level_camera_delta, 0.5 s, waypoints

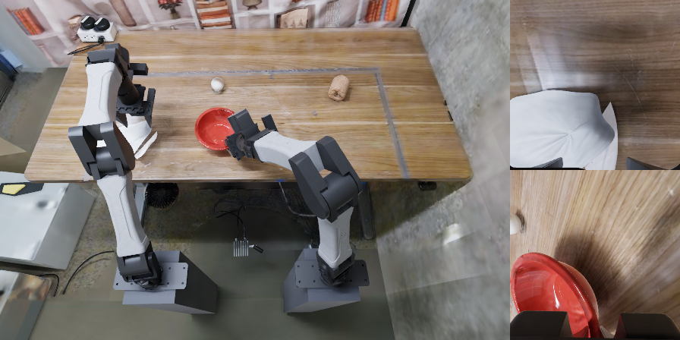R -102 812 515, -27 77 58, 40 64 -66, 11. L -384 758 564, -5 99 15, 100 5 0, 73. Camera 858, -1 89 46, 100 1 0

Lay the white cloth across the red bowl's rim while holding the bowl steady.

R500500500500500500489 L509502499500498503501
